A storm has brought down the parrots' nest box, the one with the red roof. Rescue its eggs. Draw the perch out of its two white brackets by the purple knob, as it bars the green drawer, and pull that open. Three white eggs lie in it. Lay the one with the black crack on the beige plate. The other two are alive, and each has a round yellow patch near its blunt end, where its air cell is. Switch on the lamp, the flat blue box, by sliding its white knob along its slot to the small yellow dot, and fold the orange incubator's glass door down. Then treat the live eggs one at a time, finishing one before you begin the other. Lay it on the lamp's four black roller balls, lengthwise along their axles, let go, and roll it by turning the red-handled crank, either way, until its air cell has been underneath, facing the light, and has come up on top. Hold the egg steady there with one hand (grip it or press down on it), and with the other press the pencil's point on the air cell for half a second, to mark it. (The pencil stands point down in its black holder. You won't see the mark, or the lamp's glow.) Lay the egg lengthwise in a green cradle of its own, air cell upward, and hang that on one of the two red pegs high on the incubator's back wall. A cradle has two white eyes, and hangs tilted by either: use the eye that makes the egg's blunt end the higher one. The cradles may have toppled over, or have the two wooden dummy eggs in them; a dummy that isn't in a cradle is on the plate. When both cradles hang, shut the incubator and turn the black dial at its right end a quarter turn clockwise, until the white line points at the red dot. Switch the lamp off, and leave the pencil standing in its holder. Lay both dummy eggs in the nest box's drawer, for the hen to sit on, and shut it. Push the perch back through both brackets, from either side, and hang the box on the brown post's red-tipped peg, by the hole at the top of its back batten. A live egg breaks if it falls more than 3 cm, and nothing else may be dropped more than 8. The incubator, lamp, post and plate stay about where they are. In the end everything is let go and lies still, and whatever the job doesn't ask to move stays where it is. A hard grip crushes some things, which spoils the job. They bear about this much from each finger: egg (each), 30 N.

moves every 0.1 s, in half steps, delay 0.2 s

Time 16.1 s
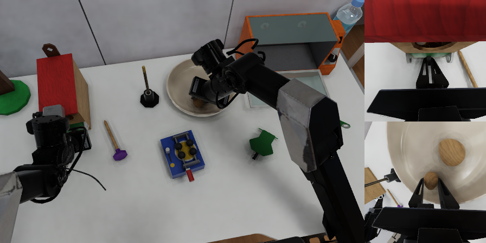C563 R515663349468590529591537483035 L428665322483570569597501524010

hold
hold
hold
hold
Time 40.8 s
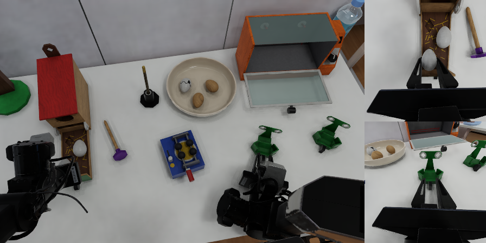C563 R558661306525523594597500475026 L431659296487584552597500525034

L614480573491498496500
L628492563490498498500
L632498554492498500500
L639502537
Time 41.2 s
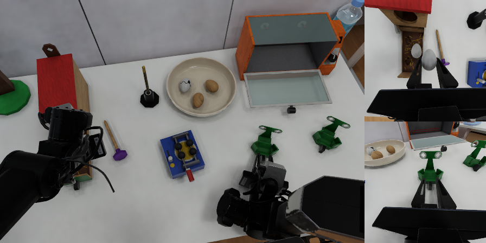C563 R558661306525523594597500475026 L448648308487585551595496531034

L641504527497500504500
L643506509499500504500
L645506500501502504500
L636508485503502505500
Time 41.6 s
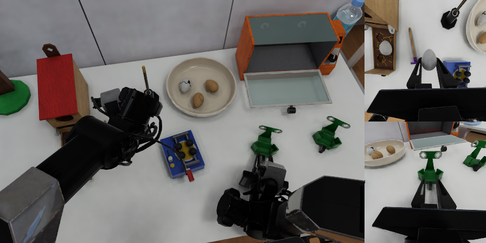C563 R558661306525523594597500475026 L473647314485586548593497535034

L629510478505502503500
L603512475
L581512476504504503500
L543510489
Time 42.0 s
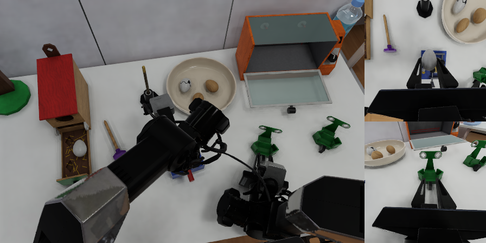C563 R558661306525523594597500475026 L498646311483584551593497536034

L517506497
hold
L499496504
L499496504
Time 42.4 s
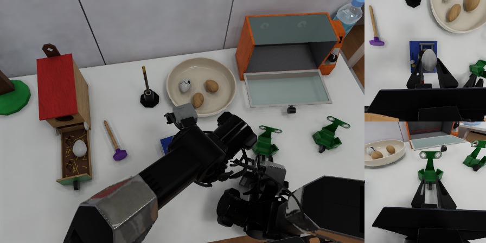C563 R558661306525523594597500475026 L506649308483584552594499534034

L500496502
hold
hold
hold
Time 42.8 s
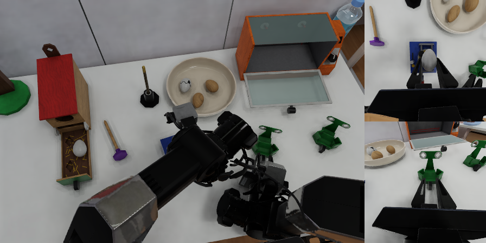C563 R558661306525523594597500475026 L506648308483584552594498534034

L495512503
L492524507500496500500
L489530506
L491530504
L494520501
L496508499
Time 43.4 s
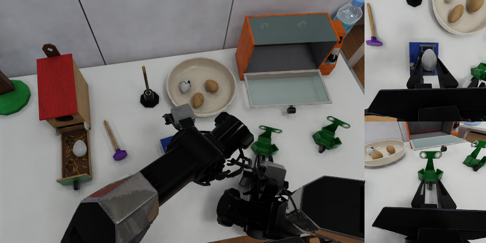C563 R558661306525523594597500475026 L505652309482584552593498536034

L500500500500500500517
L498500498500500500517
L498500498500500500511
hold
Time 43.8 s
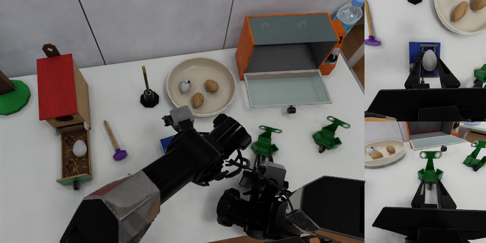C563 R558661306525523594597500475026 L505654309481584552593498537048

hold
hold
hold
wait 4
L504468493
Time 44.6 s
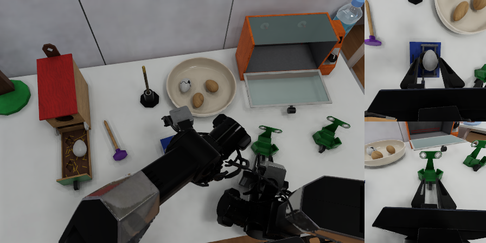C563 R558661306525523594597500475026 L504653309481584552593498537050

L507438485502502500500
L496440509511512496494
L482462529515520495494
R495478483 L460476537519522498488
R488456467 L450476543521522496491
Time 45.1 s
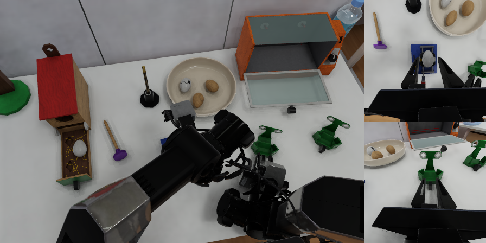C563 R558661306525523594597500475026 L505645310485581556595497530046

R440444457484482499500 L445472550526526495495
R402444449465468499500 L439468557529530496500
R378446448454460505500 L424464570534538495500
R369452450450458506500 L416460581540544494500
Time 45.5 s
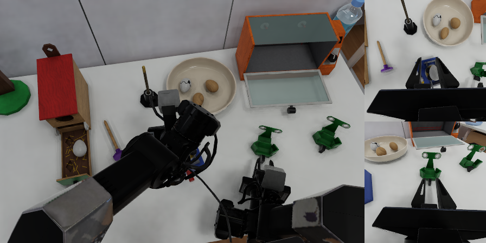C563 R550655299518535592598493484026 L496642321501570571600494505036

R373454453452460506500 L404460586542542494500
R381456455454462505500 L405468582540542496500
R396462462458468504500 L420478571531532498500
R405468468463472502500 L433488558523522499500
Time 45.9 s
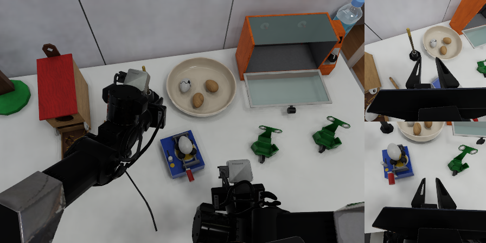C563 R527648289493567574598493516026 L482633337533546582594494466036

R429476477471480502500 L464502533508510500500
R448480487481486502500 L482506517
R474490497492494500500 L497502505
R489496504
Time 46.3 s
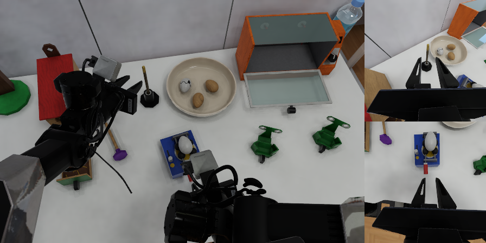C563 R513644283482580557595499532026 L473632344541539583590497457036

hold
hold
hold
hold
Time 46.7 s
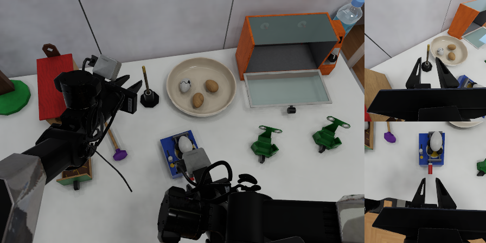C563 R511643283481582555594499534026 L473632344540539583590497457036

hold
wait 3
R495524513 L516512524502500498500
R492550529 L529524547504500499500
R495558532 L532538554
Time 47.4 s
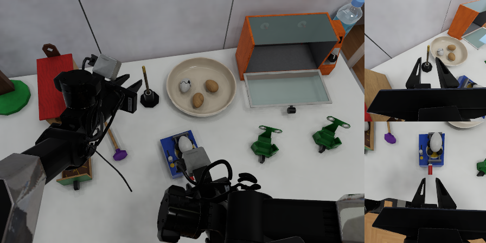C563 R510643283480581555594500534026 L474631345540538583590498457036

R498554528 L529544549
R497526514 L517532528
R501510504 L508520510
R502502500500498500494 L504510501498500500494
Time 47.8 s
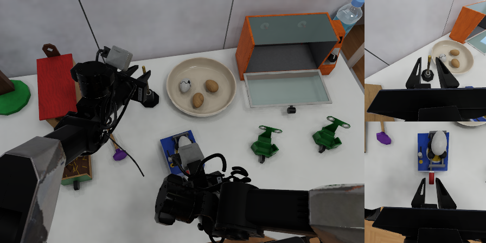C563 R508652289481582555594500534026 L478635354541536584590499457036

R502500500500498500494 L502502500500500500494
R502500500500500500488 L502502500500500500488
R502498498500500500489 L502500500500500500488
R502498498500500500492 L500500498500500500488
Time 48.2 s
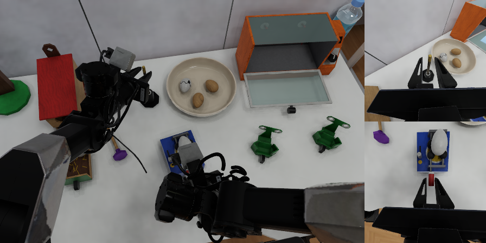C563 R508653289481582554594499534019 L479637355541537584590499457028

R500500500 L500500500500500500489
L500502500498500500491
L500502500500500500493
L500498500500500500495
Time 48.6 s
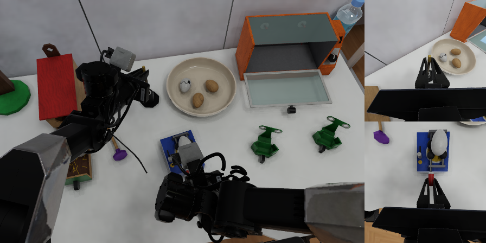C563 R508653289481582554594500534012 L479637355541537584590499457010

L500500498500500500495
L500500500500500500495
L500502500500500500495
L500502500500500500504
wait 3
R489502496
R477504491
R474514488
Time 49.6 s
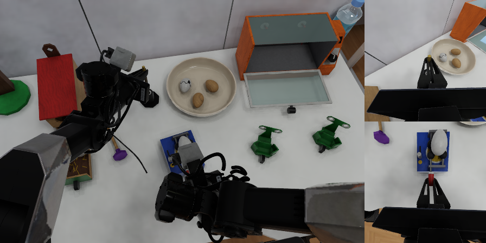C563 R508653289481582554594500534012 L479637355541537584590499457006

R472520488
R481528492
R487534493
R496536497
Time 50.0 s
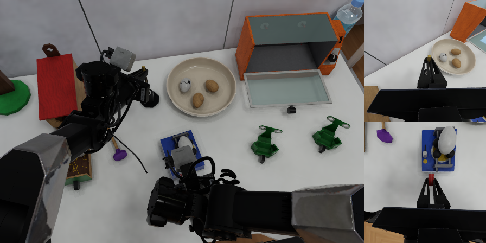C563 R504655288480582554594500534012 L479637355541537584590499457006

R504536501
R511532504
R517528506
R523522507
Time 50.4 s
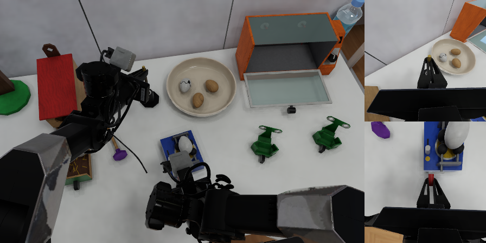C563 R503660287480581555594501534012 L479637355541537584590499457006

R527516508
R529508510
R531502510
R529492510
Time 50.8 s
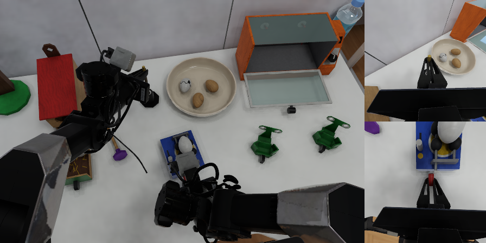C563 R507664289480581555594500534012 L479637355541537584590499457006

R525486509
R517478508
R513472505
R506470501
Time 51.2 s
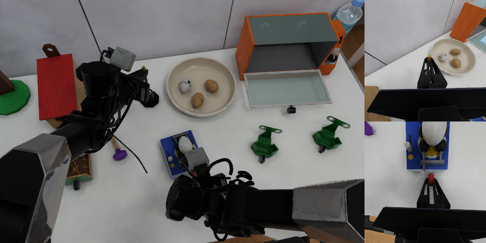C563 R512662291480581555594500534012 L479637355541537584590499457006

R500472498
R493476494
R487478493
R481482492
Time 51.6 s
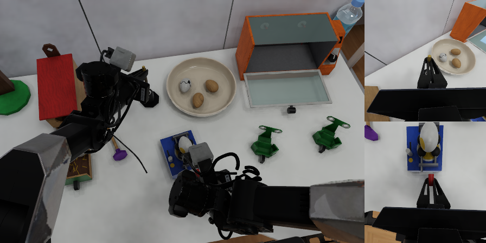C563 R513656291480582554594500534012 L479637355541537584590499457006

R477486491
R472494488
R468500487
R470508488
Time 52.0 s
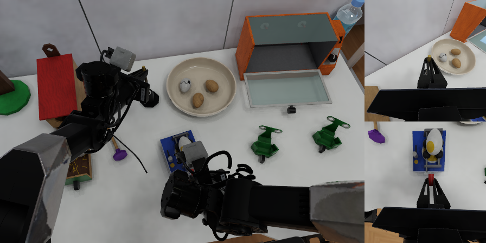C563 R510653290481582554594499534012 L479637355541537584590499457006

R472516488
R483514492
R493510496
R498506498
